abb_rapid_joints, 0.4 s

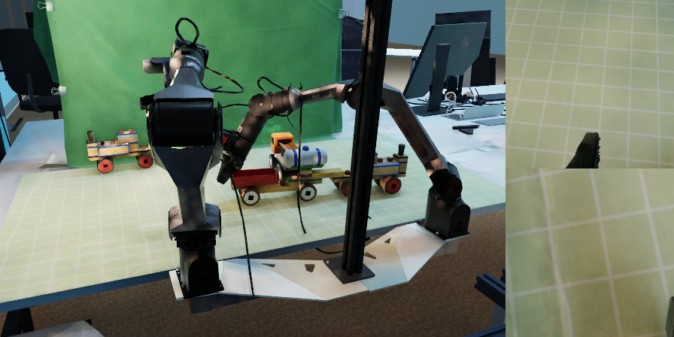R joints 51 128 -108 20 48 -41, 307 164 76, 8 49 -87, 99 -15 1, 0. L joints -13 48 -53 17 56 -22, 245 300 266, 72 9 -69, 9 -99 -4, 72. Camera -689 424 499, 88 -31 -36, -33 -94 0
T_ROB_R: MoveAbsJ [51.0,128.1,-108.4,19.5,48.4,-40.6], vmax, fine, tool0;
T_ROB_R: g_MoveTo 0.0;
T_ROB_L: MoveAbsJ [-12.6,47.9,-53.3,17.5,55.9,-21.6], vmax, fine, tool0;
T_ROB_L: g_MoveTo 72.5;

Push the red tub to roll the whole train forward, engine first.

T_ROB_R: MoveAbsJ [51.1,128.5,-108.1,19.7,47.8,-40.9], vmax, fine, tool0;
T_ROB_L: MoveAbsJ [-12.1,47.7,-53.5,16.7,56.1,-20.8], vmax, fine, tool0;
T_ROB_L: g_MoveTo 73.3;
